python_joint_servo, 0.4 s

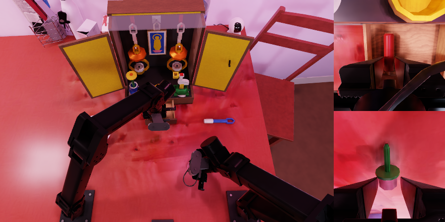R joints 37 68 25 -22 -20 -36, 148 -116 26, 9 51 -86, -98 19 1, 36. L joints -40 128 102 -57 -7 137, 369 31 30, 17 2 -99, 7 -100 0, 18. Camera -5 -4 861, 43 -2 -90, 0 -100 2
right.servo_j([0.648, 1.185, 0.433, -0.392, -0.346, -0.627])
right.gripper.move(0.036)
left.servo_j([-0.696, 2.231, 1.782, -0.997, -0.123, 2.389])
left.gripper.move(0.018)

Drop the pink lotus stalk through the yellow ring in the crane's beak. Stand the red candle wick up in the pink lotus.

right.servo_j([0.645, 1.184, 0.432, -0.390, -0.346, -0.630])
right.gripper.move(0.000)
left.servo_j([-0.695, 2.228, 1.784, -0.995, -0.129, 2.391])
left.gripper.move(0.000)
